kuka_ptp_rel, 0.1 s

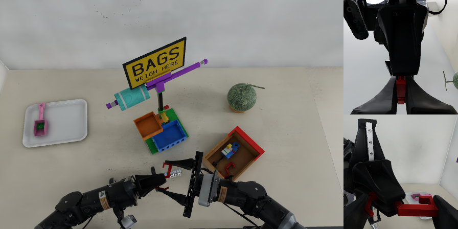R joints 45 56 -33 -60 -37 48, 148 1 358, 26 97 -1, 96 -26 11, 68. L joints -42 52 -27 55 -40 46, 140 19 358, 29 -96 5, 9 -3 -100, 8. Camera -2 -7 1046, 43 -1 -90, -2 -100 0

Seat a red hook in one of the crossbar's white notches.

R: PTP_REL {A1 0.00, A2 0.04, A3 -0.05, A4 0.00, A5 0.00, A6 0.07}
R: GRIP(27.1)
L: PTP_REL {A1 -0.34, A2 -0.06, A3 0.40, A4 -0.78, A5 -0.05, A6 1.30}
L: GRIP(23.9)
